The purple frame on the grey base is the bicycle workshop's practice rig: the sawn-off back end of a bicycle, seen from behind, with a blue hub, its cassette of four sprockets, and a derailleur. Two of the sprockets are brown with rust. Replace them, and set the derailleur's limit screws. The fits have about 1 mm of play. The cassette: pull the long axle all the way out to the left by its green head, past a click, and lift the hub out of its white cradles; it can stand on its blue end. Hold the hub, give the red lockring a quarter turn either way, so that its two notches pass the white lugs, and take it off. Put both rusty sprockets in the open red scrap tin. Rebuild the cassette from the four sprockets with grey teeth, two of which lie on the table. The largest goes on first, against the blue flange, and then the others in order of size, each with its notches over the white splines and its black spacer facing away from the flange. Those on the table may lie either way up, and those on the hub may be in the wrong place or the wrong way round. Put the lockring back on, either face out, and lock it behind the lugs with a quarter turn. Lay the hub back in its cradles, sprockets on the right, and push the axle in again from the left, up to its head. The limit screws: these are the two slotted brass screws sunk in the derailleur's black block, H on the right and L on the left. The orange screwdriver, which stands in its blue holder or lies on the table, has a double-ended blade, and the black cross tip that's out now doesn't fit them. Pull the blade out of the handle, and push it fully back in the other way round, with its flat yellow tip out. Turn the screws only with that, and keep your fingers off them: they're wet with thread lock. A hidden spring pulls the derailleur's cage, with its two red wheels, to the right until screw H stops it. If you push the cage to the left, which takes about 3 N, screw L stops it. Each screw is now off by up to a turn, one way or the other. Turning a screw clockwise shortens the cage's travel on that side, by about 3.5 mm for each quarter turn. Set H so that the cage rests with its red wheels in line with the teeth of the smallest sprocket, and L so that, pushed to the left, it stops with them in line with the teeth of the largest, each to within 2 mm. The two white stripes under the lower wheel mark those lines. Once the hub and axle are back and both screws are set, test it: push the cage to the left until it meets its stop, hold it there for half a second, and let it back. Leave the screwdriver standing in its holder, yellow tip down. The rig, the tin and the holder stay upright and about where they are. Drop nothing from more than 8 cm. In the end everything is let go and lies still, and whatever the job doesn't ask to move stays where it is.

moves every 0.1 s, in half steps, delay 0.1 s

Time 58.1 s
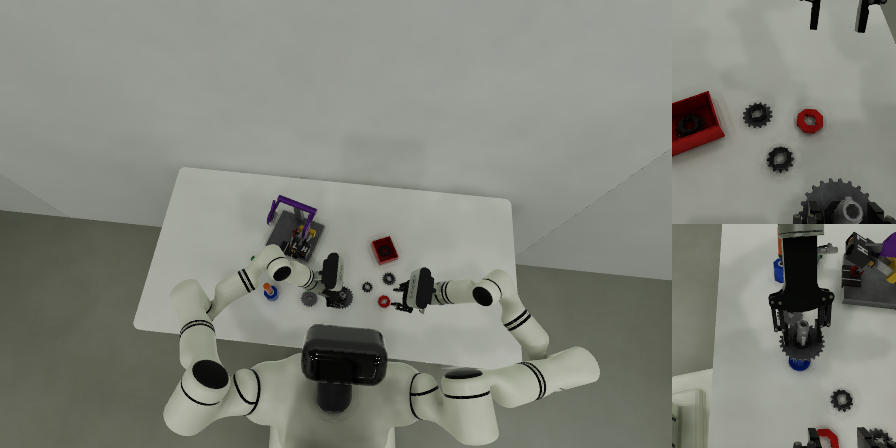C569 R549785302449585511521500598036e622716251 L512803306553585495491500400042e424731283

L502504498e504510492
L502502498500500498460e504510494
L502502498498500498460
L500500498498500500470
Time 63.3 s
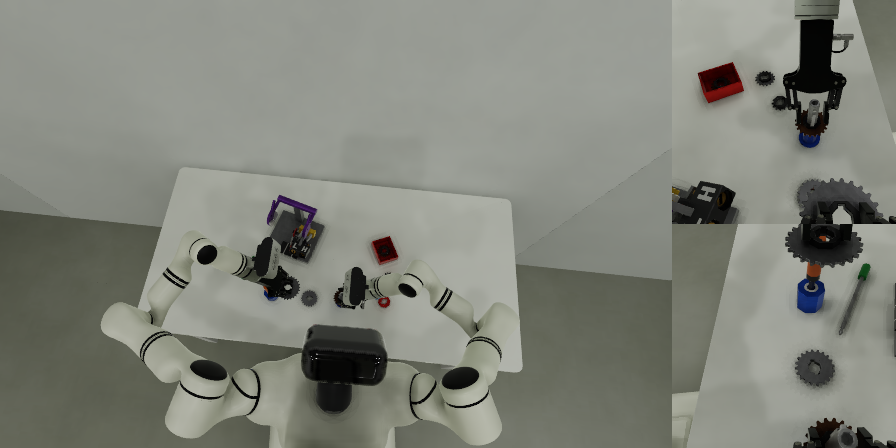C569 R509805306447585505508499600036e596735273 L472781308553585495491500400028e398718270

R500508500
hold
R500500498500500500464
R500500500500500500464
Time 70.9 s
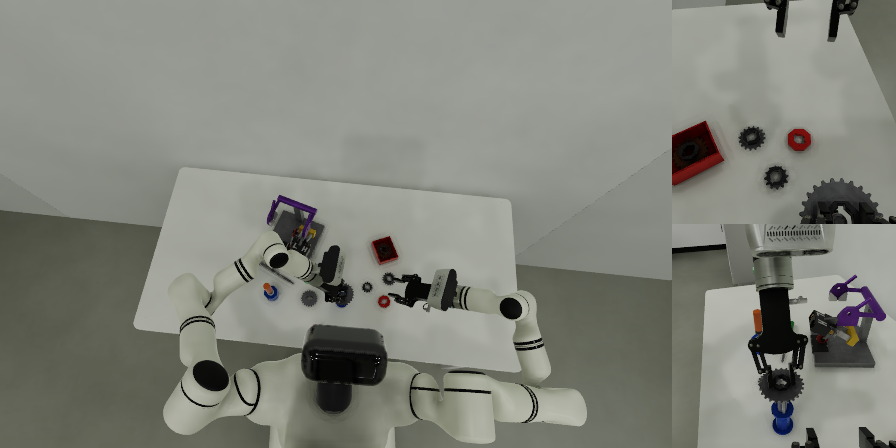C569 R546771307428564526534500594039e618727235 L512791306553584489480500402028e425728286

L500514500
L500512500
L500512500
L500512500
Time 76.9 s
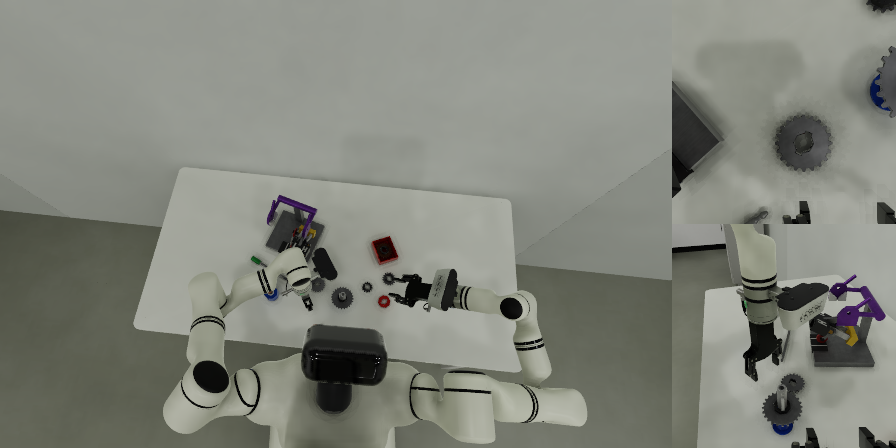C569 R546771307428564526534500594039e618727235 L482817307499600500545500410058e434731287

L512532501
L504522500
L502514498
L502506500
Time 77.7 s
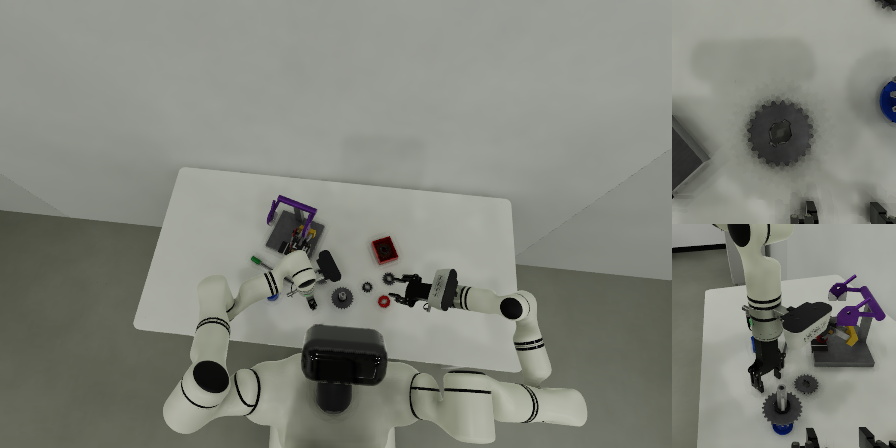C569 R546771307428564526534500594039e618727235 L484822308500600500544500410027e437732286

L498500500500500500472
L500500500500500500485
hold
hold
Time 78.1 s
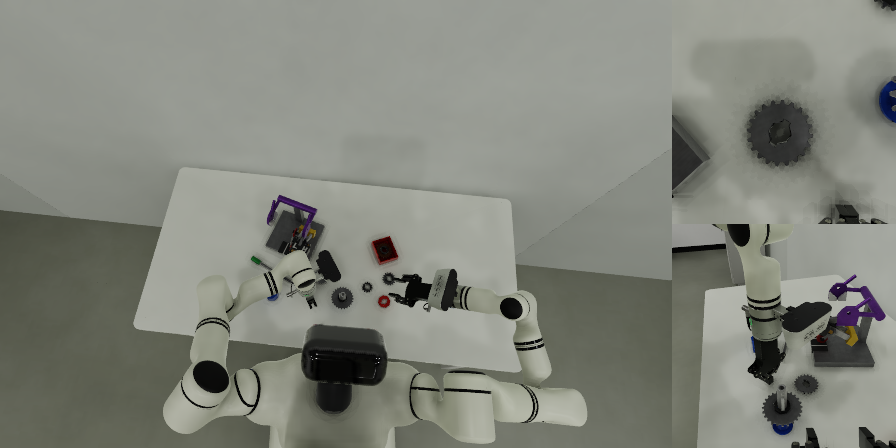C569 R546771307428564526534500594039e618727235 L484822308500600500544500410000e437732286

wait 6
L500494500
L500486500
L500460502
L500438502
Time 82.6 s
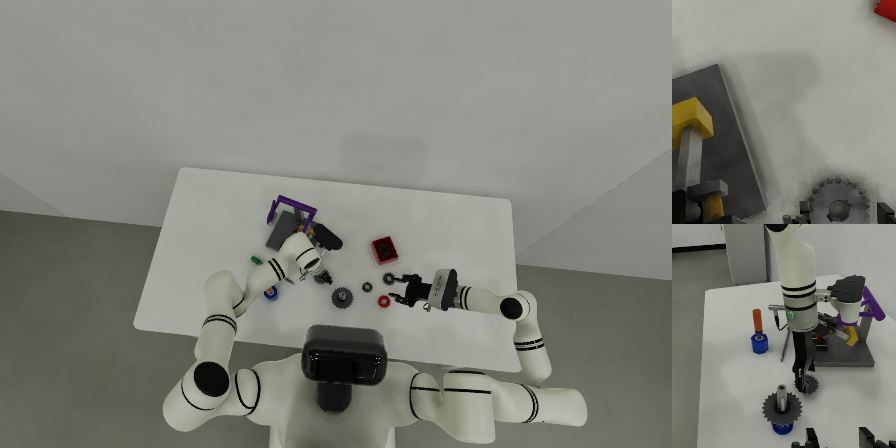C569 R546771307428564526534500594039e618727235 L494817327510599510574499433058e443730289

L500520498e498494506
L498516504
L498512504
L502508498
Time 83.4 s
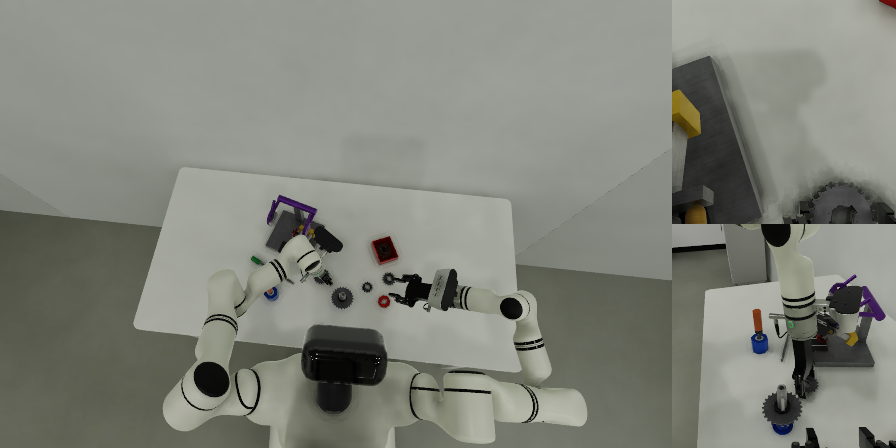C569 R546771307428564526534500594039e618727235 L494821327510599510574500433056e444730289

L498502498500498500460
L498502498500498500460
L498502500500500500460e500494506
Le500492506
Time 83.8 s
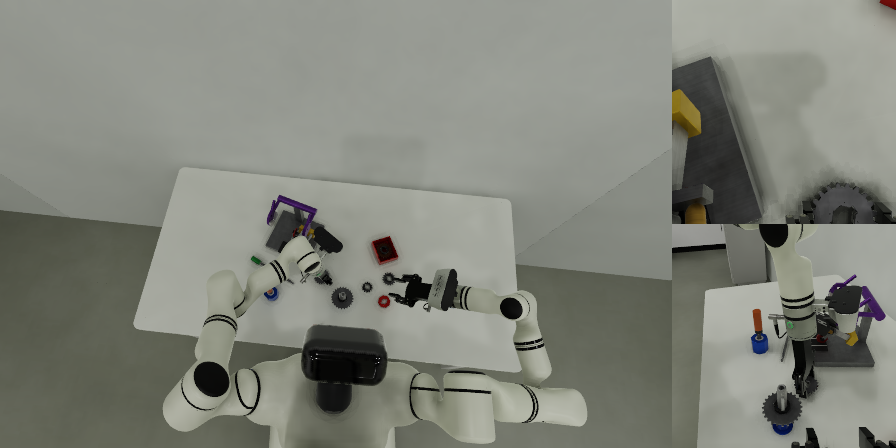C569 R546771307428564526534500594039e618727235 L494821327510599511574500433054e443730289

hold
hold
hold
R494500496492502506500 L500492496
R488498495485502513500 L502482494
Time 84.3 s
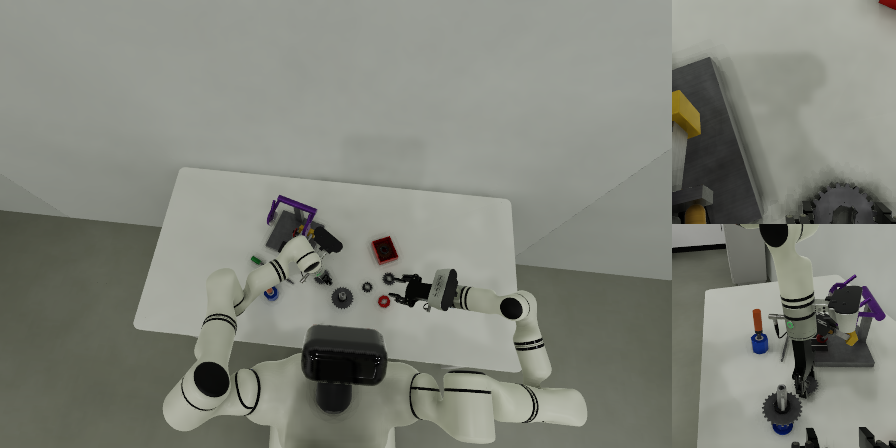C569 R546771306427564526535502594039e618727236 L494821327510599511575500433054e442729289

R473498492470502528500 L507460488498498496490
R465496488458502540500 L513442481494494492490
R459496486451502547500 L515434479485484479490
R455494487447502549500 L517434479478478467490
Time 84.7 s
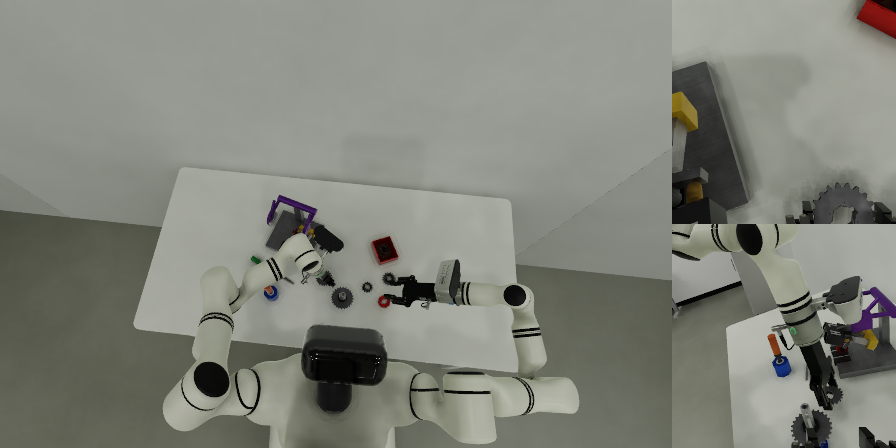C569 R541771304413549511532536587039e615731242 L498810322518598505577489437054e438728289

R453494489447502551500 L511438481472470458490
R453494489447504551500 L511440481467466452490
R457494486449504549500 L509442481465464450490
R459494486453502545500 L513442479465464448490
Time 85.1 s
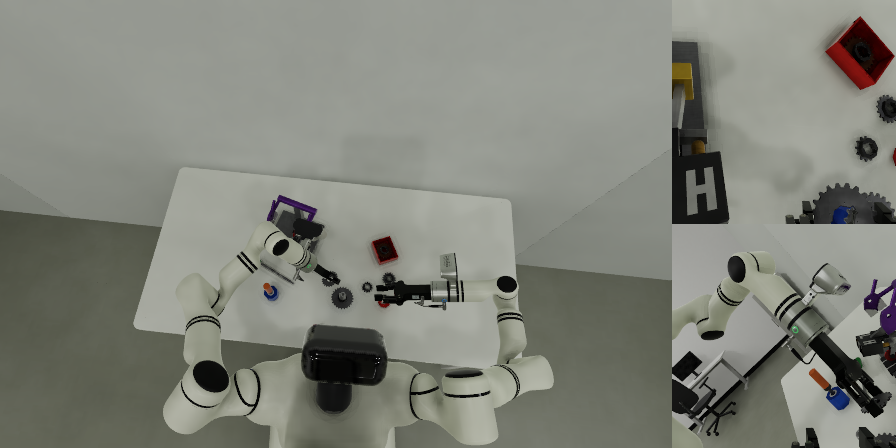C569 R532770302402517502514575565039e607737252 L502797319550586492578451462054e427730284

R469494492466500534500 L513442479465464448490
R478494495477500523500 L513442479465464448490
R488496499489500511500 L515442479465464448490
R494500496 L517442477463466448490
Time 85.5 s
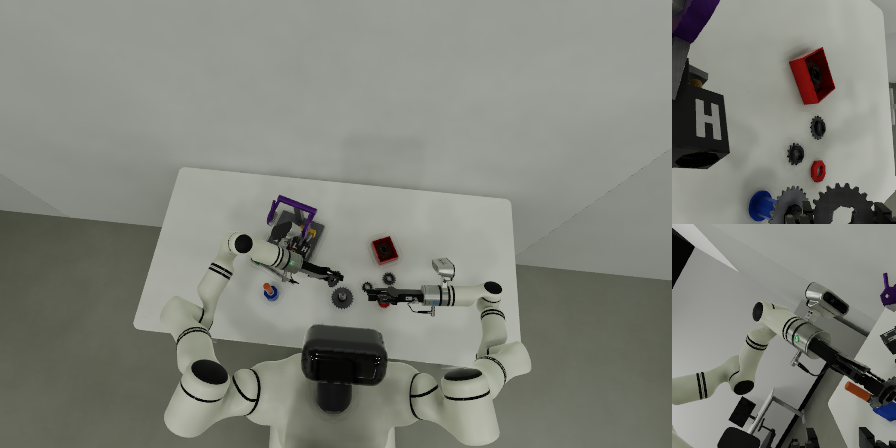C569 R528769301400500501501586550039e600741257 L506783315581558491558419496054e421737273

L519440477463466448490
L519440479465466446490
L519442481467466448490
L517444483467468452490
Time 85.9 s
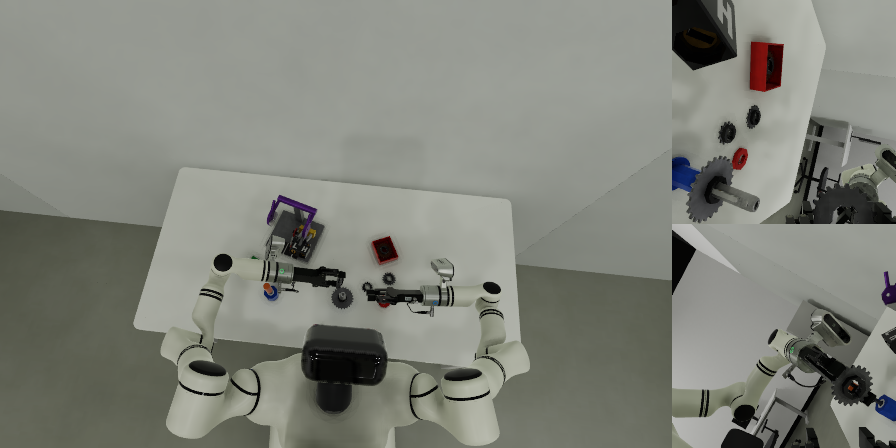C569 R528769300400500501500587550039e600741257 L510771311597523503522406527054e422745258

L511458487476478465490
L508474492485484477490
L504486498493492488490
L500496500498498496490e492498494
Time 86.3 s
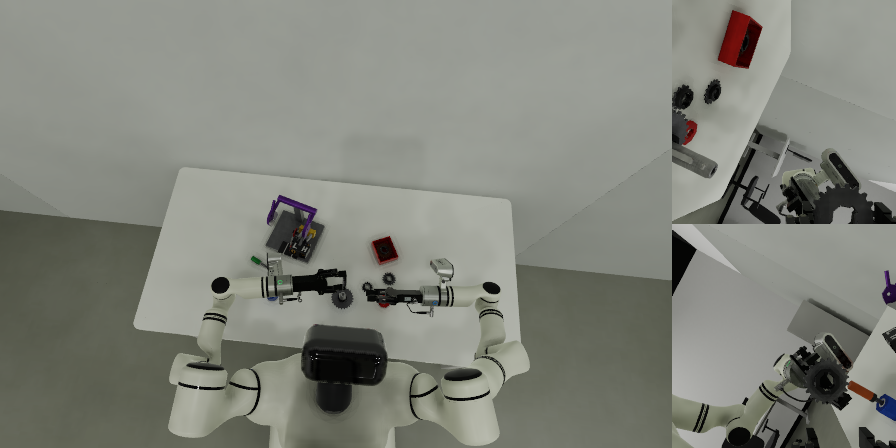C569 R528769300400500500500587550039e600741257 L512765310599506513501408540054e426750248

L500498500e486496501
hold
hold
hold
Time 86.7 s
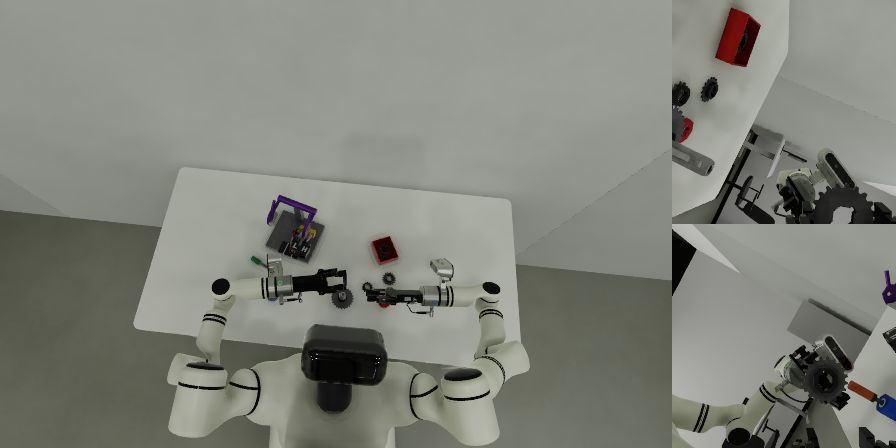C569 R528769300400500500500587550039e600741257 L512765310599506513500408540054e425750248

hold
R490496509
R483492515
R464486528
R452482539504500500500
R448480537
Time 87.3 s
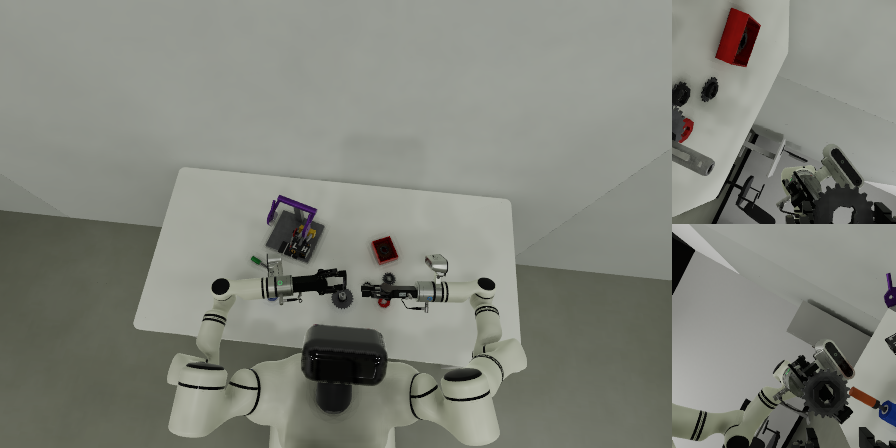C569 R523768304400500500500587550039e598742259 L512765310599506513500408540054e425750248

R452484531
R461490518
R468496508
R478500503
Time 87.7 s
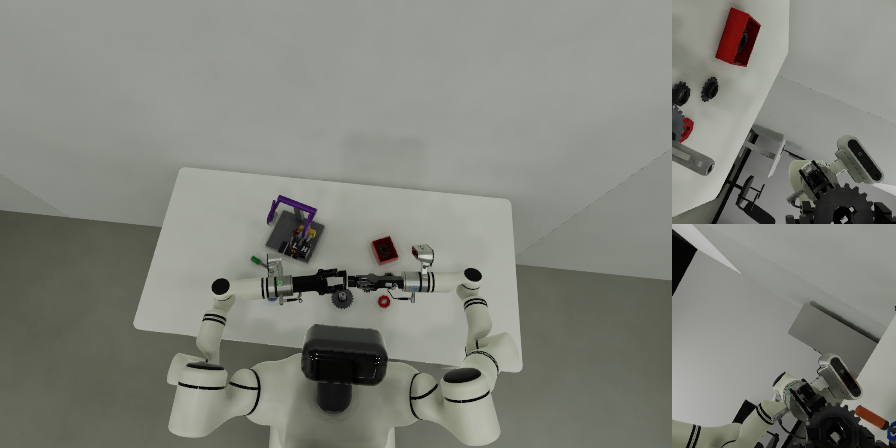C569 R513765309400500500500586551039e595743261 L512765310599506513500408540054e425750248

R486502501
R494502500
hold
R500500500500502498460
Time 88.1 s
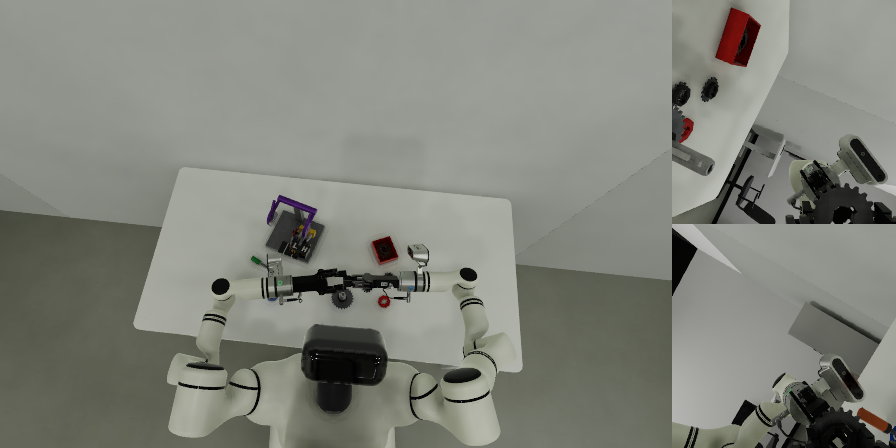C569 R512765309400500500500586551039e594743261 L512765310599506513500408540054e425750248

R500500500500500498460
R502502500500500500473
R500502500500500500473
R500500500500500500473
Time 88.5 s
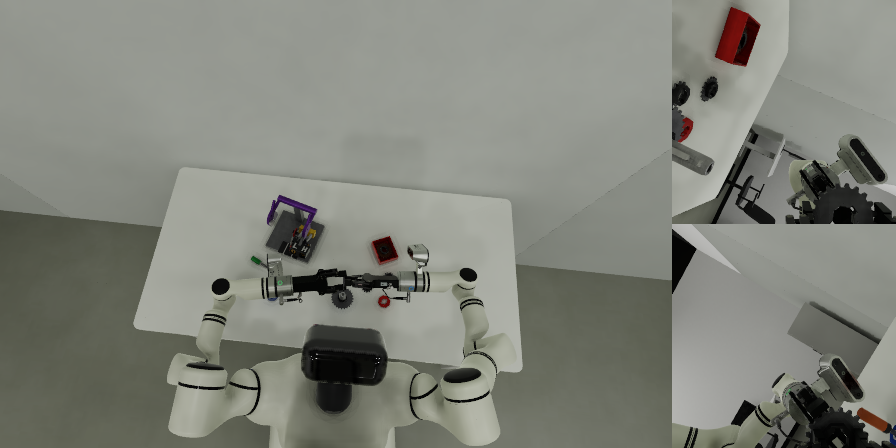C569 R512765309400500500500586551028e594743261 L512765310599506513500408540054e425750248

hold
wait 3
L500500500500500500514
L500500500500500500506
L500500500500500500505
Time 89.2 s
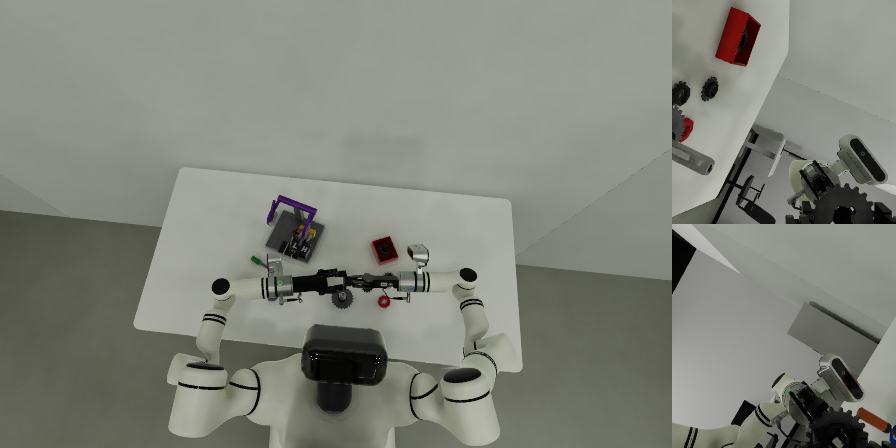C569 R511765309400500500500586551028e594743261 L512765310599506513501408540057e425750248

hold
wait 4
L490500499
L480498497
R508500502 L460502496502500504500
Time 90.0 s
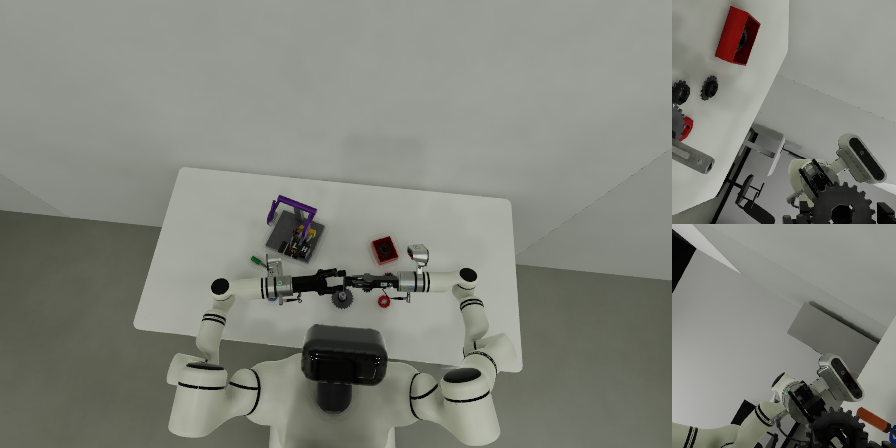C569 R511765309400500500500586551028e595743261 L510764309599506512500408540058e424749248

R516502501502500498490 L448504493504502506500
R524508499507494486490 L451512489517510517484
R528514496512488473490 L459518486528516528484e449472519
R520524495520482457490 L471520486536522538490e447466527
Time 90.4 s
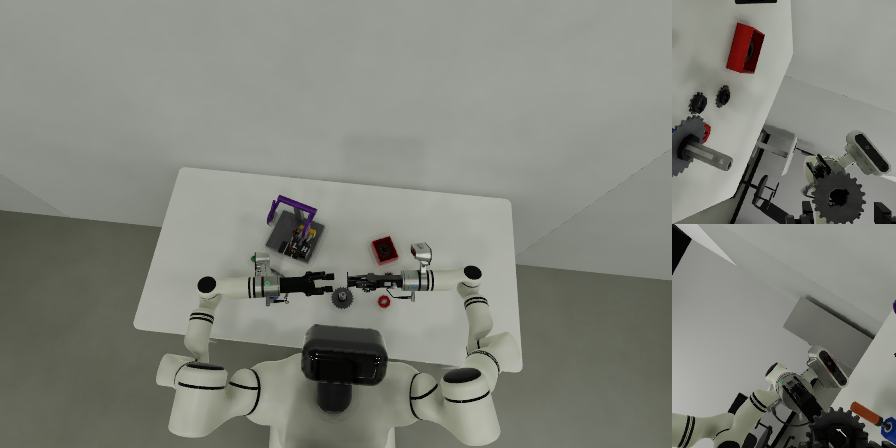C569 R516766309400509496505583555028e598740263 L501766307599515507512405529045e417746249

R510532493525476444490 L475528485541526544500
R506534492529472440490 L479530485545528546500
R506534494528472438490 L479530487545526546500
R506534494530472438490 L477528487545526546500
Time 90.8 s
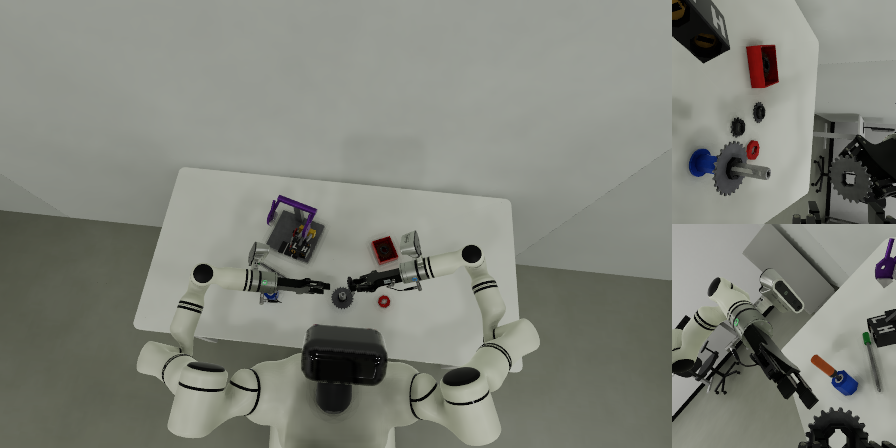C569 R517773307415550484526567570028e603730271 L498771304590544499544410495043e409740254

R506532496531470440490 L477528487545526546500
R508532496531470440490 L477528487548524539500
R506530498530470438490 L477526489550522533500
R504528498531468440490 L477528487553518517500
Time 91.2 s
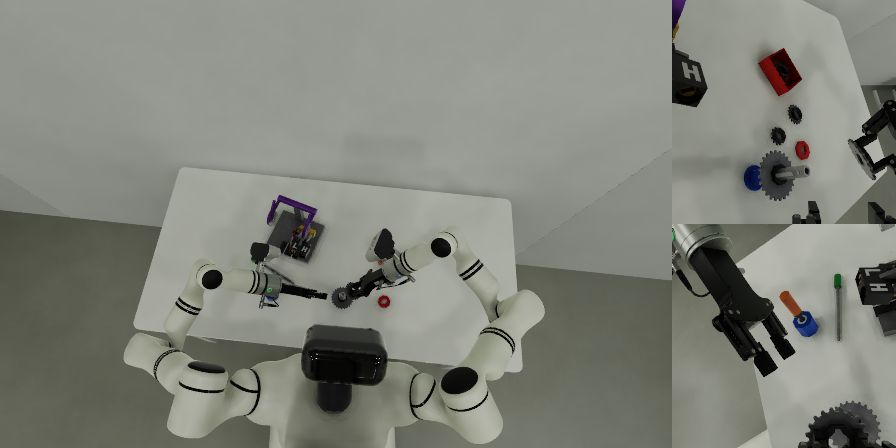C569 R519780305448584484535538586028e599717285 L494777301574567504562434458043e405736252

R504526498531468440490 L477528487558516503500
R502524496527470442490 L475532483558510493500
R500522496525470446490 L479528483557510489500
R500516496520478461490 L479528481555508485500
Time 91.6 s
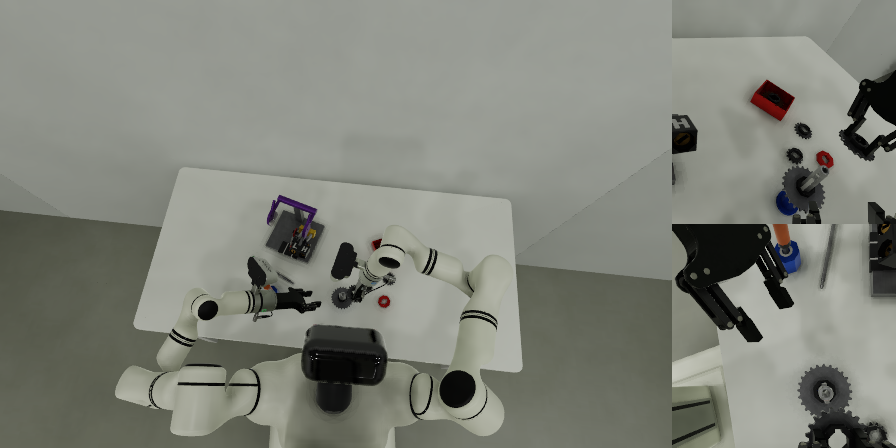C569 R520785305489599495526508596028e582708297 L490782299577559524553462424043e406738233

R498512498513484475490 L481526483555508483500e556510389
R500506500505492488490 L481524483553506483500e563514418
L485520485551506483500
L489514489533504488500
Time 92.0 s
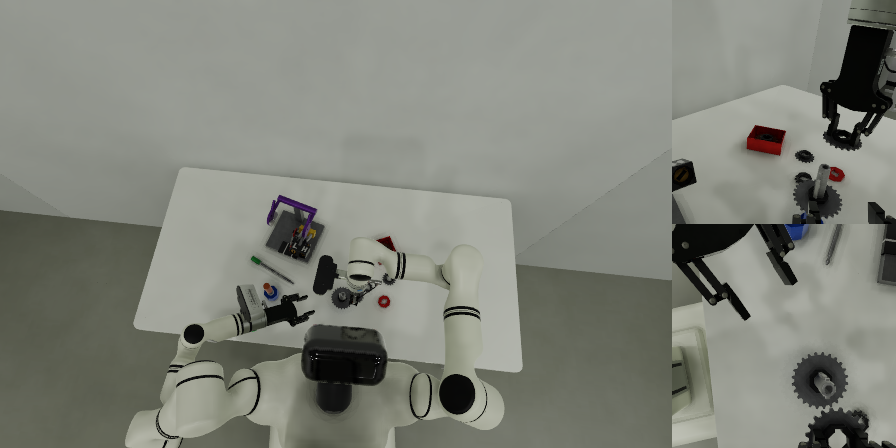C569 R520787305500600500520500598028e571705300 L486787295585538537543494410043e414740216

L496506494520502491500
L500500498510502495500
hold
hold
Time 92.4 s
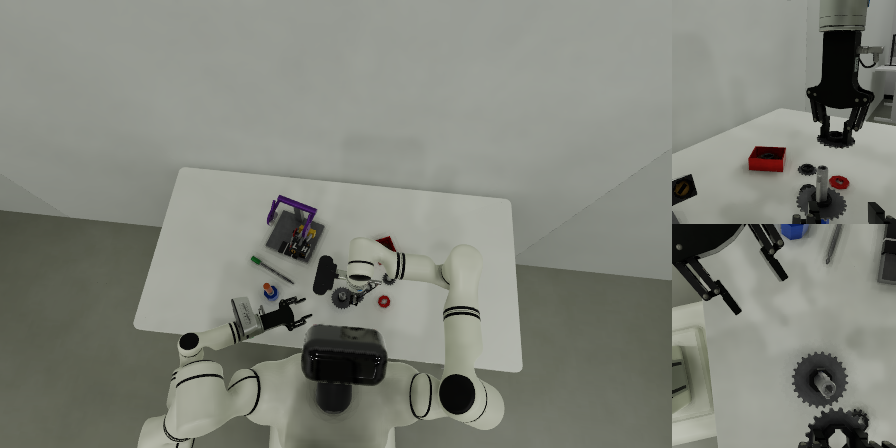C569 R520787304500600500520500598028e571705300 L485788295586531539542500409043e419742214

hold
R494504502 L504508502496498508500
R486506503 L508516502491498517500
R470510506 L516534501482496535500
R460514506500498500490 L520550505477492551500
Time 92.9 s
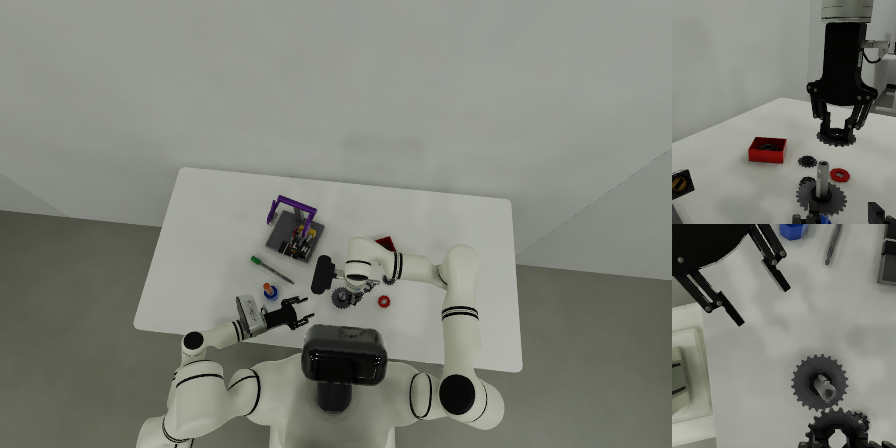C569 R517788305501600500520500598028e568706300 L488792295581545538544495411043e418742215

R460516506 L525550511485494551500
R466518504500496500490 L525552517489494545500
R480516503 L535550516503494512500
R492510500 L543546518517494483500
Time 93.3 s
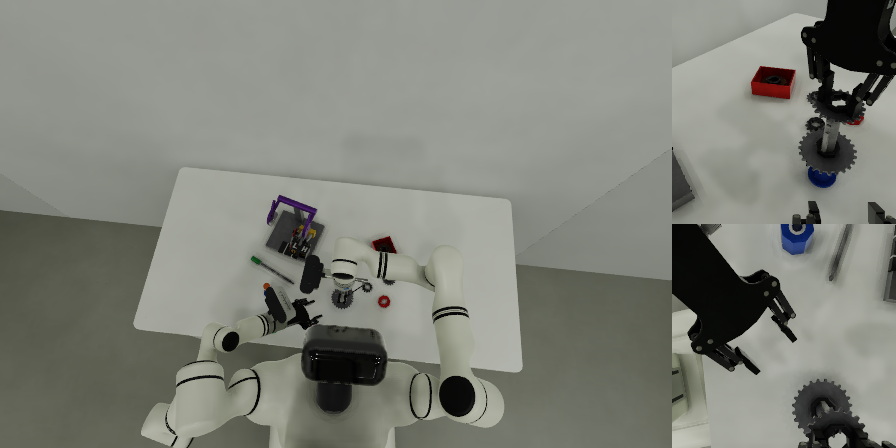C569 R511791306501600500518500598028e562707300 L495802297565566537548501412043e420744218

R498504500 L529556510520486463500
L531546510525486450500
L513542513520482457500
L515528519518482459500e579530513
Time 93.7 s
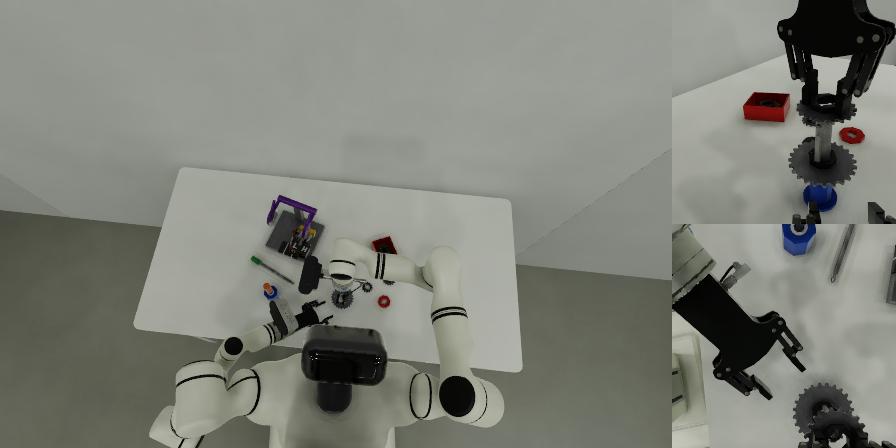C569 R511792306501600500518500598028e561708300 L499812297576546546551503414043e425746217

L517504517510486471500e547518515
L511494511499492488500
L504496502
hold
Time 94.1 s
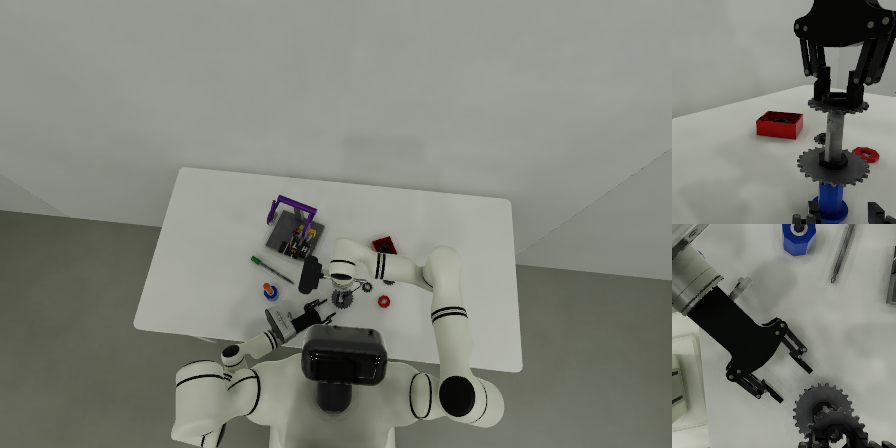C569 R511792306501600500518500598028e561708300 L501813299578534553556500417043e433749218

R500506500
R500512500
R500514500
R500514500
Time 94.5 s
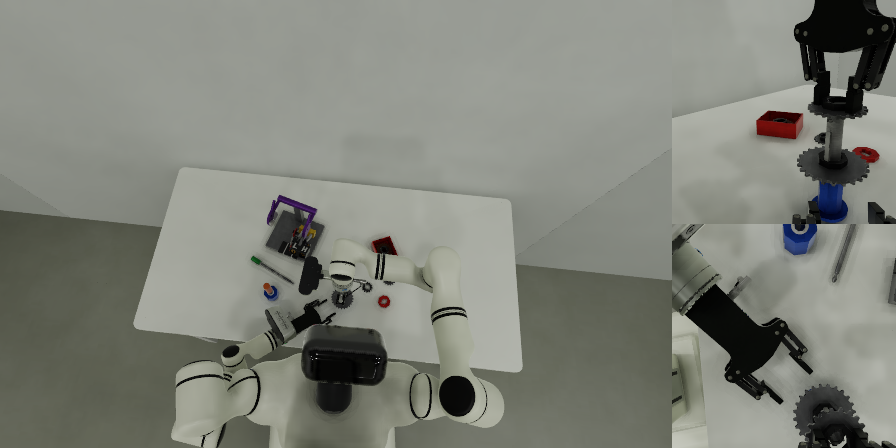C569 R511794306501600500518500598028e561709300 L501813299578534553556499417043e433749218

R500514500
R500512500
R500512500
R500514500
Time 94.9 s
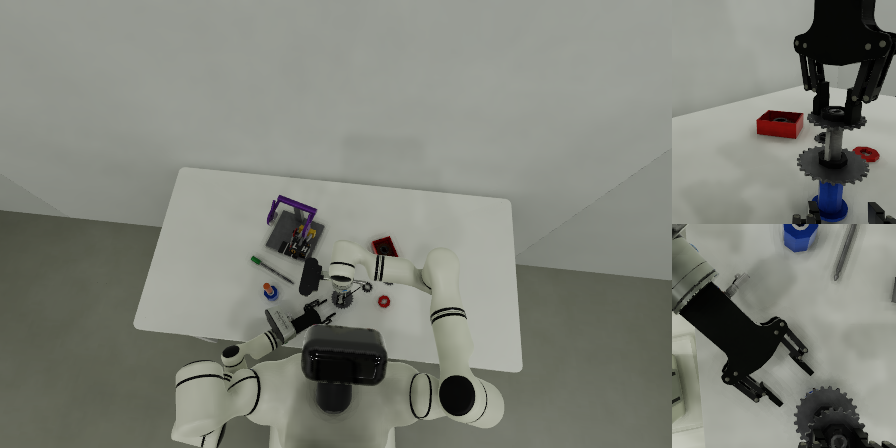C569 R511796306501600500518500598028e561710299 L501813299578534553556500417043e433749218

R500514500
R500514500
R500514500
R502512500
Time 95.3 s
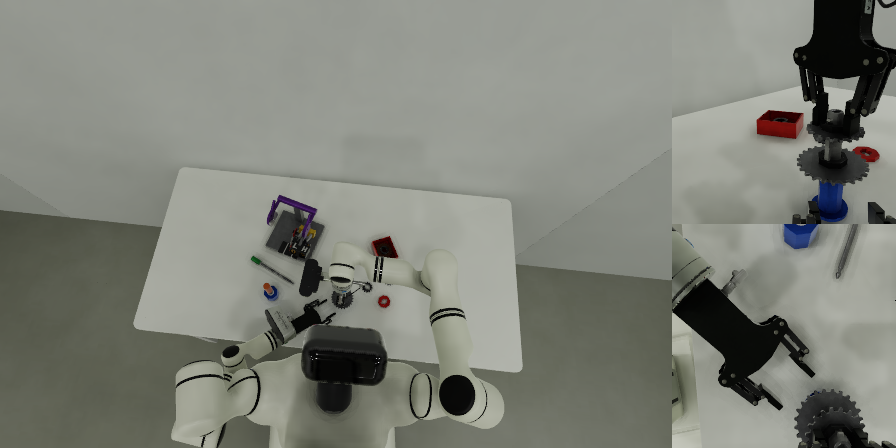C569 R511799306501600500518500598028e561712299 L501813299578534553556500417043e433749218

R502512500
R500514500
R500514500
R500514500
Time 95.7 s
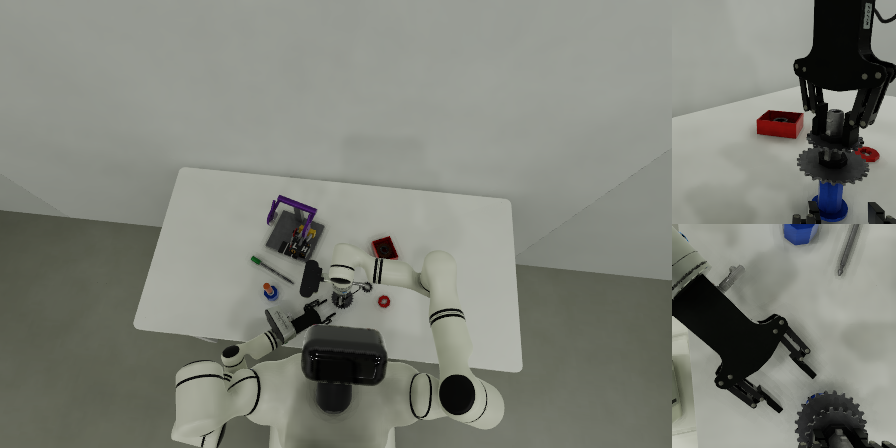C569 R511802306501600500518500598028e561713298 L501813299578534553556500417043e433749218

R500514500
R500512500
R500510500
R500510500
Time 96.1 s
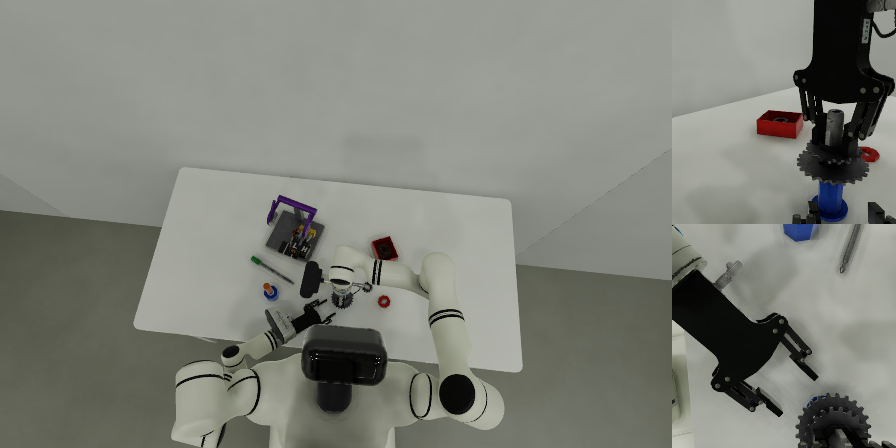C569 R511804306501600500518500598028e561714298 L501813299578534553556500417043e433749218

R500506500
hold
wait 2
R500500502500500500514 L506502506
R500500500500500500511 L515504509
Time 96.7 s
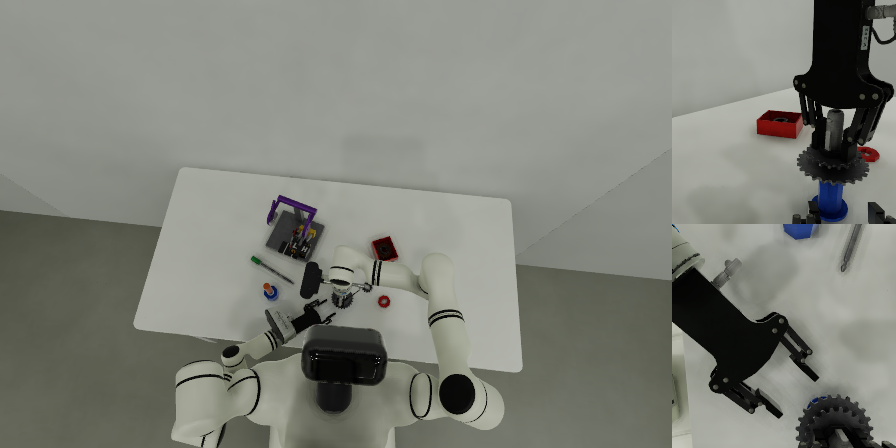C569 R511805306501600500518500598028e560715298 L501813299577535553557500418043e434749219

R500500500500502500509 L529508520
L542514528e508512538
R500486500 L546514531e509514544
R500474500 L544512532
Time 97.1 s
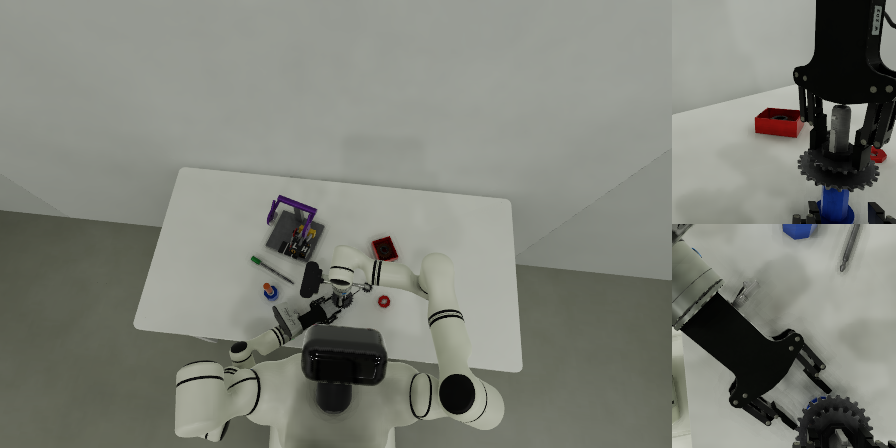C569 R511804306501600500519500598037e561714298 L508816304577535553557500418043e436751224

R500448504 L536508526
R502428504 L527502518
R510426507502504500500 L513500511
R521434509502506500500 L506498506e487500511
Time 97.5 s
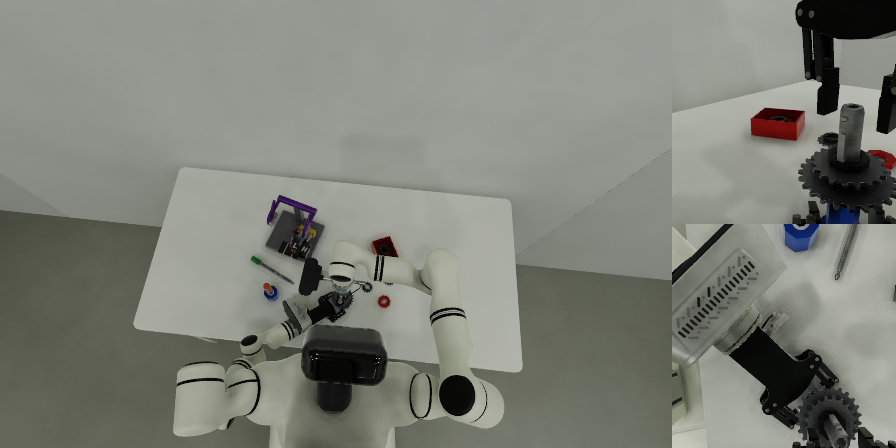C569 R511792306501600499520500598037e563710300 L513818307578535553556500417043e438752229

R551470517502518500500 L502498504e480498509
R573500524502528500500
R600528530500536498500
R610544532500540500500
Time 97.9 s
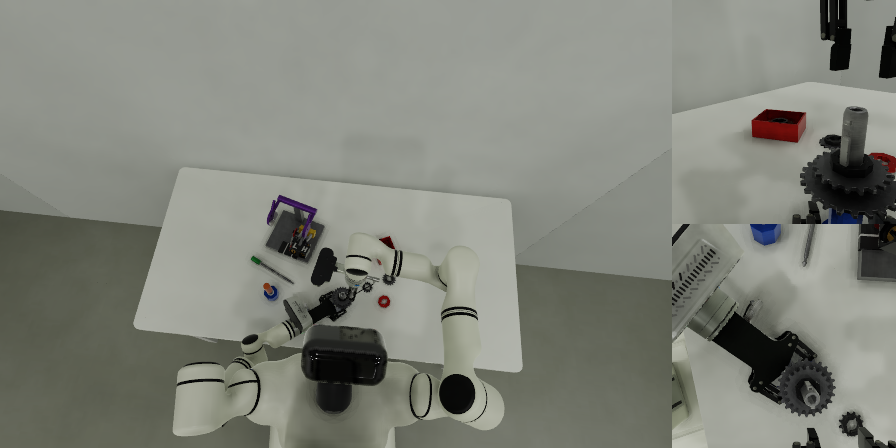C569 R524790310501600500536500593037e574708299 L513818307578535553556500417043e436752230

R616550531500544500500
R614548529500544500500 Le484498509
R608546528500540500500 Le480498509
R604544526500538500500 L494502502
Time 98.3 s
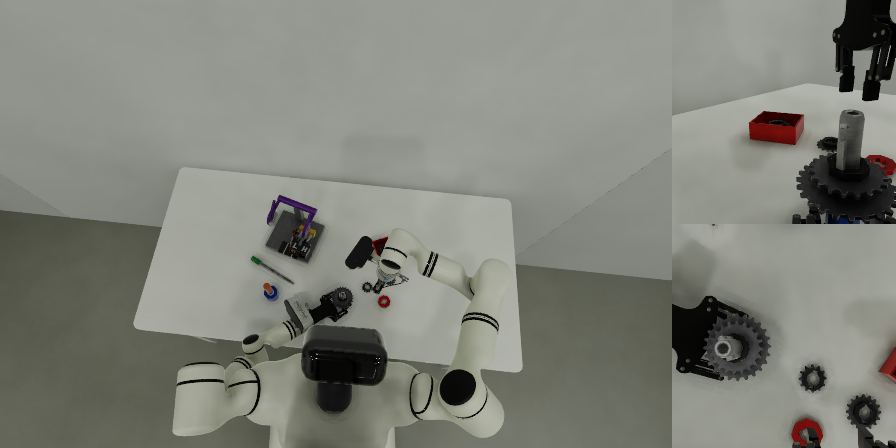C569 R546800316500600500561500579037e590713293 L513817308578534553557499418043e435752230

R575532520500530500500
R551520513500520500500
R521508509500508502500
R510502505
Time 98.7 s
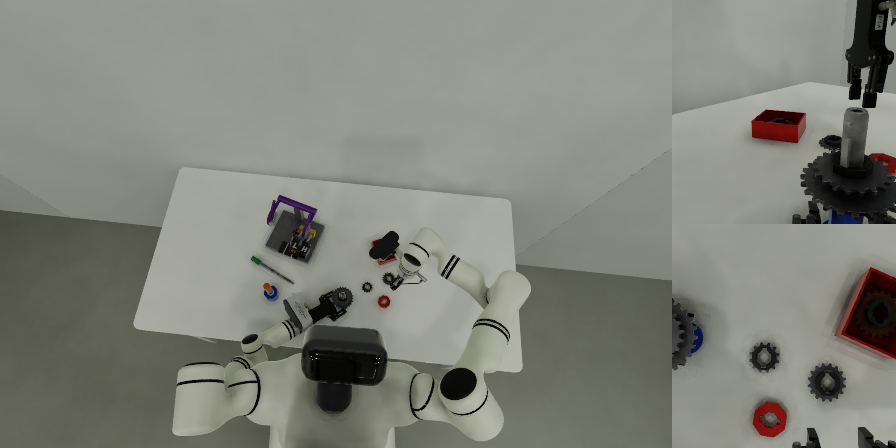C569 R557805319500600500572500569037e598715288 L513818308578534553557499418043e434752231

hold
hold
hold
hold
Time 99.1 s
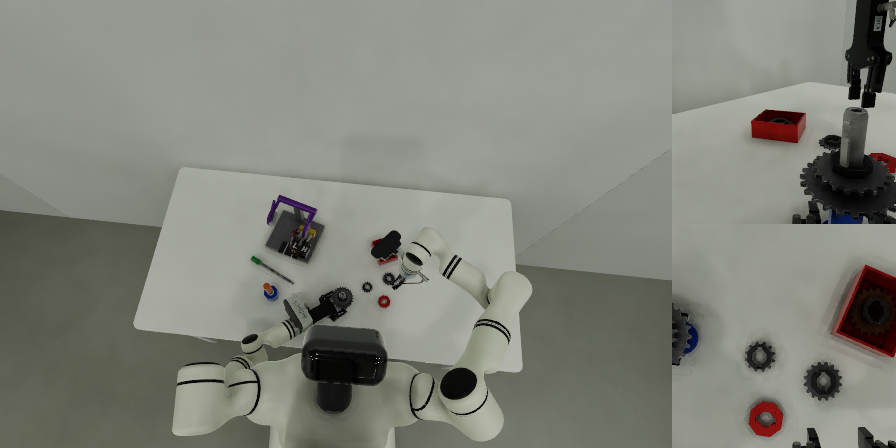C569 R557805319500600500572500569037e598715288 L513818308578534553556499417043e434752231

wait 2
R494508504
R491516511
R477532519
R469546526
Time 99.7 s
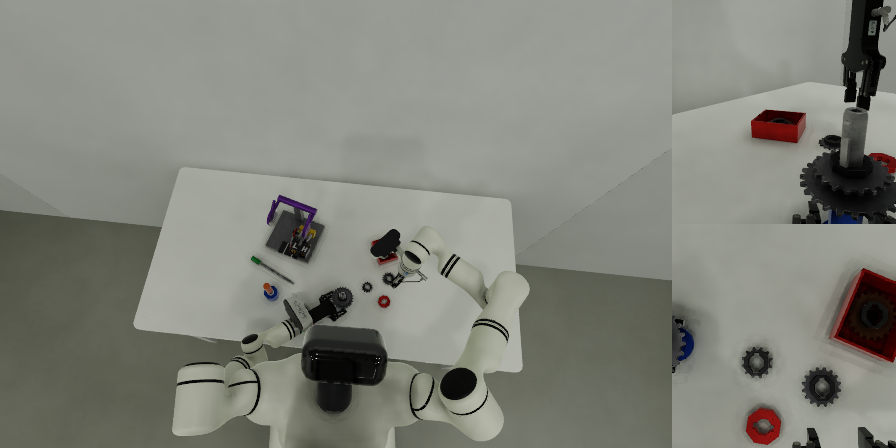C569 R556808322500600500573500569037e595717289 L513818308578534553556500417043e434752231

R469550524
R473550520
R485542511
R490534503
